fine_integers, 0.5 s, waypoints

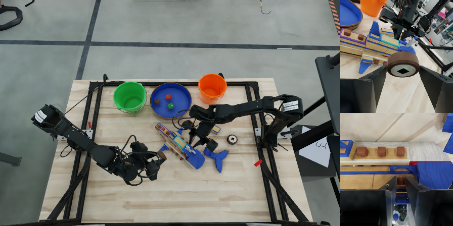R -29 -83 84, -51 49 -71, -70 -72 0, 13. L -99 66 160, 32 -83 -45, -67 -54 51, 51. Camera -297 9 1021, 43 1 -90, -1 -100 -2
-2889,-8345,8429,-24703,10008,10177,1333,-9884,6589,16002,20514,-6281,8105,5102

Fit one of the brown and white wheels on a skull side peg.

-2892,-8345,8422,-24699,10002,10182,0,-7685,6060,18281,19894,-3034,7429,3552
